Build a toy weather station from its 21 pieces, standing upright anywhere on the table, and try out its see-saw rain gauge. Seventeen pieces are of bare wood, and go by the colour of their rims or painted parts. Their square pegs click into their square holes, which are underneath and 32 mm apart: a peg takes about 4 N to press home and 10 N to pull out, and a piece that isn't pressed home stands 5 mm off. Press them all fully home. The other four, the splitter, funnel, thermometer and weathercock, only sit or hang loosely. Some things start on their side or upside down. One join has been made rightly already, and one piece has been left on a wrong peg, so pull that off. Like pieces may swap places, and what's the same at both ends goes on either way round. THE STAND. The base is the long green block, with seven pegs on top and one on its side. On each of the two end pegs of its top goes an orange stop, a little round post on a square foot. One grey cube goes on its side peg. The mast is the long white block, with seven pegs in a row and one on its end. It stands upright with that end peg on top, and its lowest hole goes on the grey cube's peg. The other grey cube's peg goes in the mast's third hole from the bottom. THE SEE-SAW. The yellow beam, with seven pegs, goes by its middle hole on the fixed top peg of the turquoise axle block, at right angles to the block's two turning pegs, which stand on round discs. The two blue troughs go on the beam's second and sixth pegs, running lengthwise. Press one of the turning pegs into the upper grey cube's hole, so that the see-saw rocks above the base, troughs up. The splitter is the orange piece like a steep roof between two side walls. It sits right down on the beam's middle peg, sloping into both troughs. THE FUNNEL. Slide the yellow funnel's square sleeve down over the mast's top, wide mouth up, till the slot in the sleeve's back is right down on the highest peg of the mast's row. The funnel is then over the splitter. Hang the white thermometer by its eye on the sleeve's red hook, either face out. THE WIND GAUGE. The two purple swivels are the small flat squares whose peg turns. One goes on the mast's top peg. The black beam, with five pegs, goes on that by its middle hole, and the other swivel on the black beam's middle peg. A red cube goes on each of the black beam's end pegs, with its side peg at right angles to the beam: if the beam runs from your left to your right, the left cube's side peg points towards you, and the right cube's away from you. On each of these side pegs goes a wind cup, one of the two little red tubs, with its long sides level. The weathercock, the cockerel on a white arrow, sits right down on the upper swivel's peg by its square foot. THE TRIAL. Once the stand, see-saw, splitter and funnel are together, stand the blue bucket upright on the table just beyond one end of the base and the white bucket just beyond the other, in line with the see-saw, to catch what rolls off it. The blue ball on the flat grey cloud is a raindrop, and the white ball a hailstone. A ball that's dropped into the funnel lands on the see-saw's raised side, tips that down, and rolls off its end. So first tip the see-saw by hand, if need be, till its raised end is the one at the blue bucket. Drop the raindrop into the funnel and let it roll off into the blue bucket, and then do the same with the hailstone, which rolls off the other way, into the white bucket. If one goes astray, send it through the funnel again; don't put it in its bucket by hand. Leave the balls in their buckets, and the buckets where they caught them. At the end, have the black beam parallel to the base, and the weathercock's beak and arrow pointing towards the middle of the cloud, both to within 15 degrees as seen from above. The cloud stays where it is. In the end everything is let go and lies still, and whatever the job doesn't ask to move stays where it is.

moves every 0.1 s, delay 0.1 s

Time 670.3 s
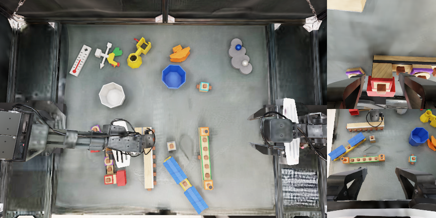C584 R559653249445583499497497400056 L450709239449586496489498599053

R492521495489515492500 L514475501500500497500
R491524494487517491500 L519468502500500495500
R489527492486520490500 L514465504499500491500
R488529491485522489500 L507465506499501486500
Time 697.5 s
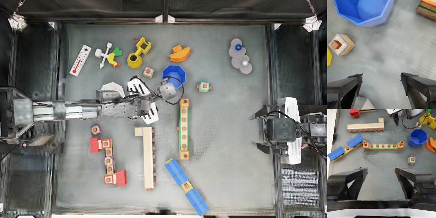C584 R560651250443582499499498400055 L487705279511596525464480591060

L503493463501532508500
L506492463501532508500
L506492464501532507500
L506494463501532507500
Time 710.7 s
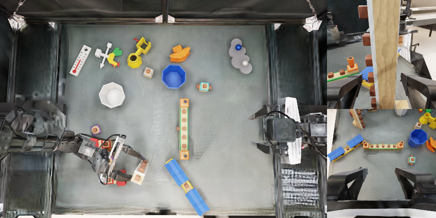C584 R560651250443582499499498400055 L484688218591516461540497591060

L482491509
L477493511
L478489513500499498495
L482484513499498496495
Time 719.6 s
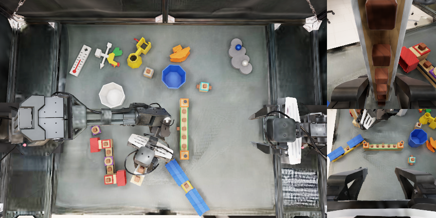C584 R560651250443582499499498400055 L482699216465551422592501460031

L482461533518498497490
L482462548525497495490
L483462558530496493490
L486465565532495491490
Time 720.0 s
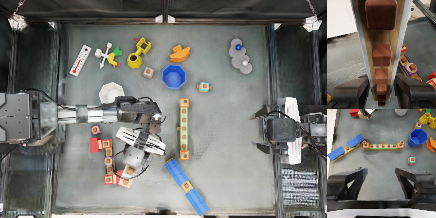C584 R560651250443582499499498400055 L475688227467569436592509462031

L489469567532496490490
L495476569533496489490
L500482570533496488490
L506489572533497487490
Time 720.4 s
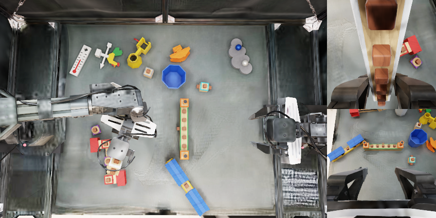C584 R560651250443582499499498400055 L472680250476591467594514468031

L509493574532498486490
L516499576532500485490
L520504577531501484490
L525510574529502484490
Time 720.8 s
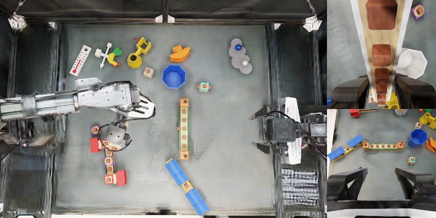C584 R560651250443582499499498400055 L475682274490599504595511472031

L528513572527503484490
L529517564523504486490
L529519557520504488490
L527520546516504490490
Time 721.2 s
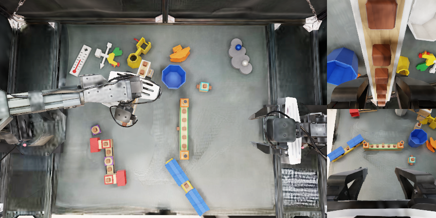C584 R560651250443582499499498400055 L483687294506595531595504469031

L525519538513503492490
L516520527508502494490
L508520519505501496490
L502515513503500497490
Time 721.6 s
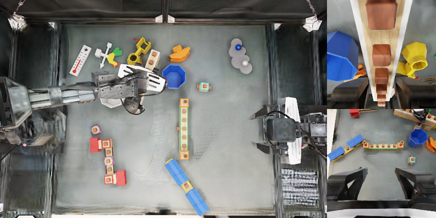C584 R560651250443582499499498400055 L491698307516588544594501465031

L501510509502500497490
L501504507
L502498506
L502495506
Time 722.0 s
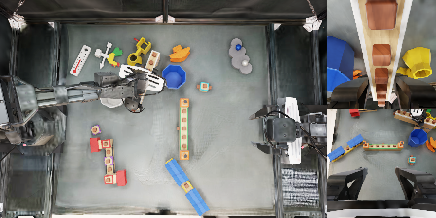C584 R560651250443582499499498400055 L490703308517588545593500464031

L501495506
L502494506
L502495505
L502495503
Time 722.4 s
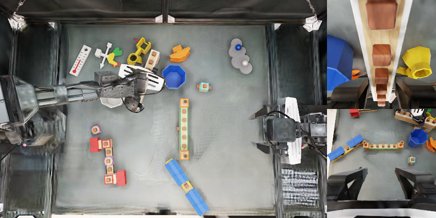C584 R560651250443582499499498400055 L490703309517587546594500465031

L503495502
L502496501
L502496501
L502496501
L502496501
L502496501
L501497500
L500499500
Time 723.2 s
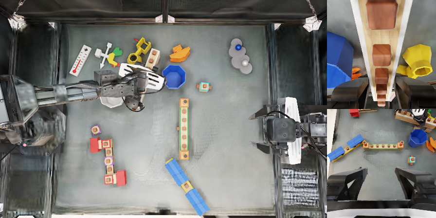C584 R560651250443582499499498400055 L491702309518587546594499465031

hold
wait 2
L500500502500508501490
L499502504501516502490
L498503505501518502490
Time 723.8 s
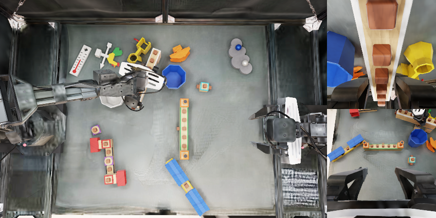C584 R560651250443582499499498400055 L491702310519587546593499462031

L496506504500517502490
L496507500499510502490
L496507498499504501490
L496507497
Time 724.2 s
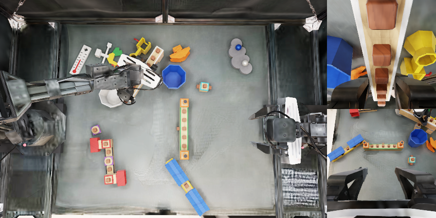C584 R560651250443582499499498400055 L491702312527587542584500445031

L496507497
L496507497
L496507497
L496507497
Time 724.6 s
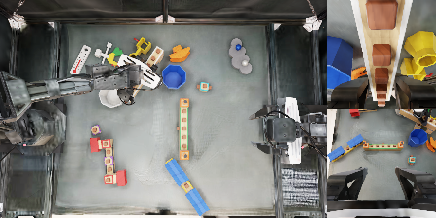C584 R560651250443582499499498400055 L491702312528587542583500445031

L497505498
L498503499
L499502499
L499502499
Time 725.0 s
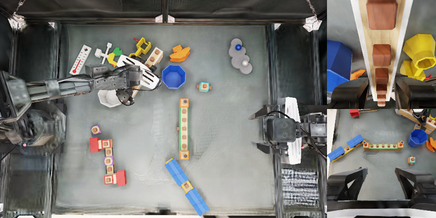C584 R560651250443582499499498400055 L491703311527587541583501444031

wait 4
L499501500
L498501500
L498502500
L499503501
L499503501
